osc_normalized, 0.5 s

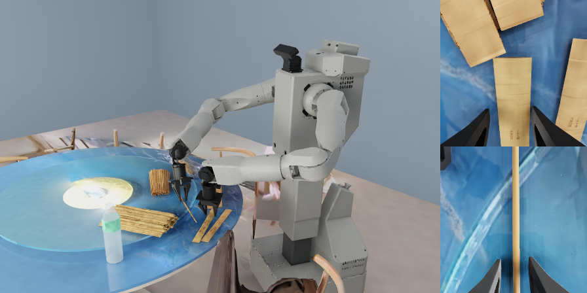R 664 124 46, -3 32 -95, 100 5 -1, 26. L 569 233 16, -8 -12 -99, -82 57 0, 40. Base. Camera 1010 1729 891, -29 -89 -34, -95 31 0

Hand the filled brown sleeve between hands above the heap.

[-0.005, 0.006, 0.002, 0.004, 0.007, 0.004, 0.44, -0.002, 0.000, -0.020, 0.000, 0.005, -0.003, 0.11, 0.000, 0.000, 0.000]
